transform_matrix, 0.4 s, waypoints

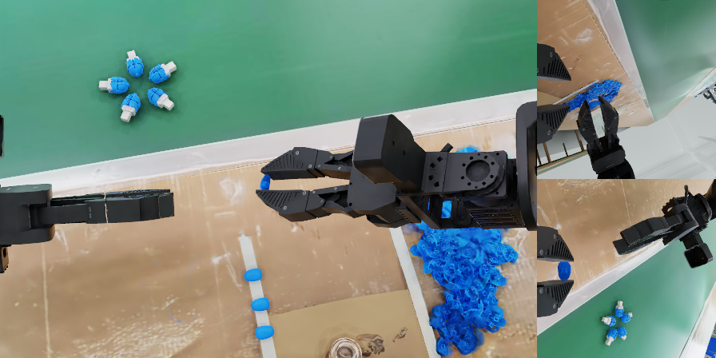R 391 -22 114, 35 73 -59, 92 -40 5, 23. L 394 110 113, -3 -97 -24, -47 -20 86, 29. Camera 151 31 768, 35 -7 -93, -19 -98 0
right matrix: 0.200 0.917 0.346 0.391 0.553 -0.397 0.732 -0.022 0.809 0.045 -0.586 0.114; gripper: 0.023
left matrix: 0.880 -0.474 -0.026 0.394 -0.136 -0.200 -0.970 0.110 0.455 0.857 -0.241 0.113; gripper: 0.029

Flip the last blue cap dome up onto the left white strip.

right matrix: 0.149 0.905 0.399 0.380 0.369 -0.425 0.826 -0.004 0.917 0.024 -0.397 0.121; gripper: 0.017
left matrix: 0.952 -0.302 0.046 0.406 0.001 -0.148 -0.989 0.094 0.305 0.942 -0.141 0.128
